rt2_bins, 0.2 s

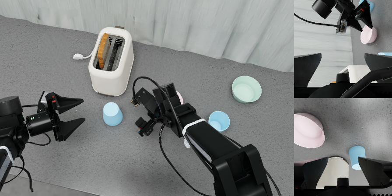R 398 2 124, 31 40 -86, -81 59 -1, 68. L 335 197 259, 49 -84 -24, -33 7 -94, 81. Camera 64 -4 991, 41 2 -91, 9 -100 2

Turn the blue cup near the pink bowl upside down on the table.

0 128 111 129 120 131 124 52 128 128 128 128 128 128 4
